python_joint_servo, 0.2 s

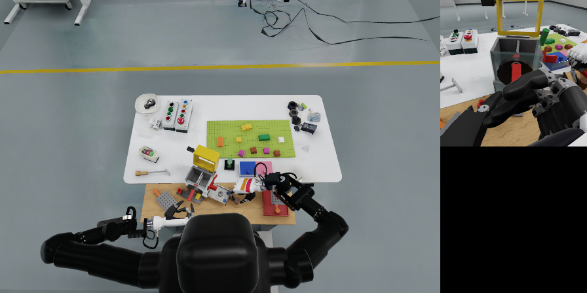R joints 37 -38 33 89 -118 23 36, 276 -108 88, -68 36 -64, 42 90 6, 25, tips -71 112 181, -80 167 200, -69 120 145, -87 120 134, -108 124 126. L joints -47 72 10 -121 -120 15 38, 247 124 180, 85 -33 -42, -36 -93 1, 33, tips -1 139 171, 4 196 183, 17 143 132, 32 153 122, 53 161 116. Camera 17 -17 1193, 45 -1 -89, -1 -100 0
right.servo_j([0.646, -0.667, 0.575, 1.562, -2.054, 0.400, 0.620])
right.gripper.move(0.025)
right.move_thumb(-0.071, 0.112, 0.181)
right.move_index(-0.080, 0.167, 0.200)
right.move_middle(-0.069, 0.120, 0.145)
right.move_ring(-0.087, 0.120, 0.134)
right.move_little(-0.108, 0.124, 0.126)
left.servo_j([-0.819, 1.256, 0.176, -2.117, -2.096, 0.267, 0.655])
left.gripper.move(0.033)
left.move_thumb(-0.001, 0.139, 0.171)
left.move_index(0.004, 0.196, 0.183)
left.move_middle(0.017, 0.143, 0.132)
left.move_ring(0.032, 0.153, 0.122)
left.move_little(0.053, 0.161, 0.116)

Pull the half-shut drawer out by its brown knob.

right.servo_j([0.633, -0.707, 0.570, 1.575, -2.051, 0.376, 0.638])
right.gripper.move(0.006)
left.gripper.move(0.036)
left.move_index(0.004, 0.195, 0.183)
